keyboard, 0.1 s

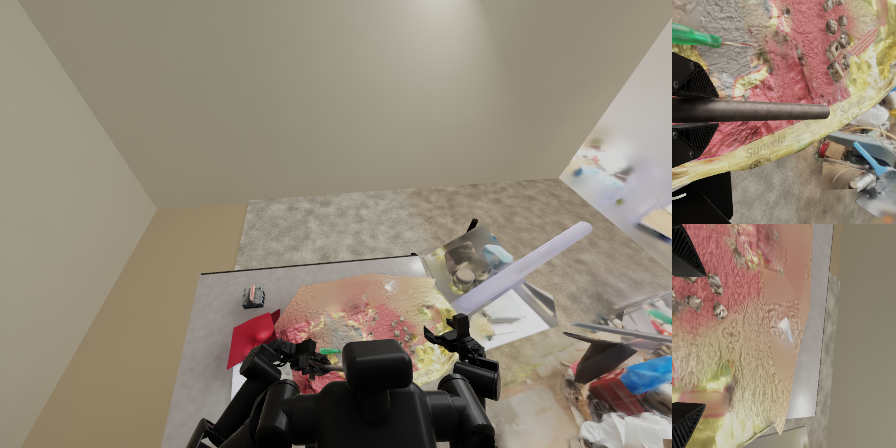R 399 1099 492, -25 60 76, 96 2 30, 103. L -56 1161 339, 70 71 -4, -6 0 -100, 22. Camera 1276, -1 71 71, 100 1 0

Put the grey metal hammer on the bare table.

L> x22
